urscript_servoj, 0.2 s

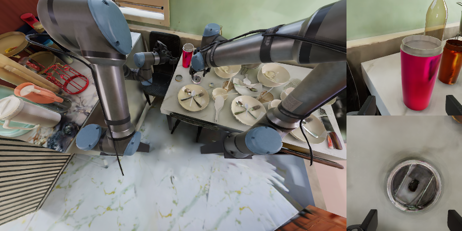R joints -54 -108 -111 -52 91 26, 505 -171 57, 0 0 -100, 18 -98 0, 87. L joints -96 -130 -114 36 52 17, 640 12 130, 61 -71 -35, -75 -66 3, 87. Camera -70 3 648, 38 2 -92, 2 -100 -1
servoj([-0.9342, -1.8874, -1.9372, -0.9012, 1.5933, 0.4588]) # right
rq_move(2) # right
servoj([-1.6821, -2.2757, -1.9864, 0.6256, 0.8989, 0.2948]) # left
rq_move(2) # left

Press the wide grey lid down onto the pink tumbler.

rq_move(0) # right
servoj([-1.6902, -2.3054, -1.9597, 0.6393, 0.8894, 0.2915]) # left
